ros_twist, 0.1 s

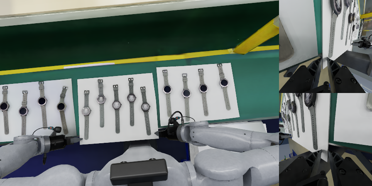R 97 -97 6, 2 64 -76, -2 -76 -64, 16. L 100 303 6, -1 -75 -66, -1 -66 75, 13. Camera 159 -9 990, 16 -2 -99, -10 -100 0

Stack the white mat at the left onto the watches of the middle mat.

right_twist: {linear: {x: 0.013, y: 0.002, z: 0.052}, angular: {x: 0.00, y: -0.07, z: 0.00}}
right_gripper: {position: 0.000}
left_twist: {linear: {x: 0.012, y: -0.007, z: 0.054}, angular: {x: -0.05, y: -0.06, z: 0.05}}
left_gripper: {position: 0.000}
